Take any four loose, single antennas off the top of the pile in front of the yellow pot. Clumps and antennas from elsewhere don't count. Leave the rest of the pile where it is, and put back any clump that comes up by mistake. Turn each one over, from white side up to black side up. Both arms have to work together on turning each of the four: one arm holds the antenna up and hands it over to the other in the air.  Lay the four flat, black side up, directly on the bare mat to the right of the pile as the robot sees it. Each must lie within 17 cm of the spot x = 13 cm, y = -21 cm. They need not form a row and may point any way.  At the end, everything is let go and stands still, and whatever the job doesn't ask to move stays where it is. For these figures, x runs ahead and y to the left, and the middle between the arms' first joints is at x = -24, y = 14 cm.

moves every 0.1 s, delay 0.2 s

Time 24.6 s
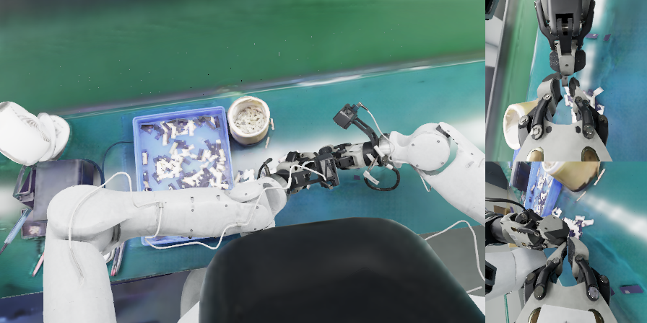C577 R542724302418557502548567557001e633662236 L540727303563556554530547417020e428660259

R524493504525484498500 L495502501496498502500
R532494507537477497500 L492504502493496504500
R537498512542474497500 L488505504487493507500
R537504514544472497500 L486505505482490510500
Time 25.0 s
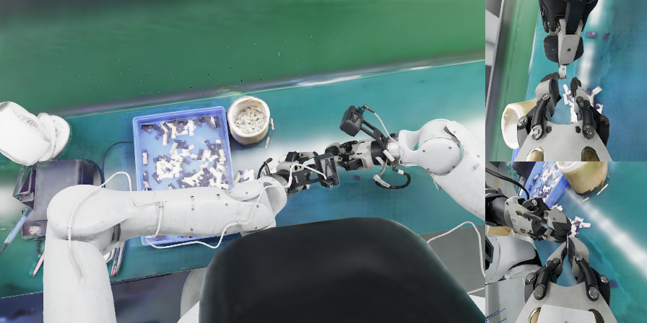C577 R551720304418557504527533590001e635659235 L538729303558564551531541414019e429659260

R537510515547469496500 L483505509480489511500
R539514514553464495500 L481508509479488512500
R541522512560457493500 L480512511479487513500
R543529510568449492500 L483514510479488512500
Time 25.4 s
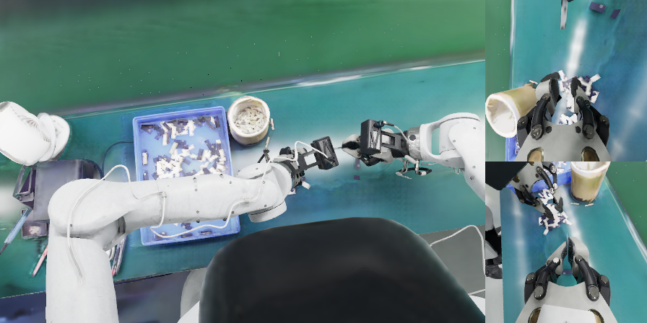C577 R559721310418556510507493599001e636657234 L530733304539584538539522410019e433657262

R541537501574441489500e492512511 L485515509481490510500e525505503
R537544490577435485500e489517512 L487516509484491509500e525507501
R530548479571436482500e488519511 L493516504488492506500
R523549473562441482500e488519509 L496513503491494505500
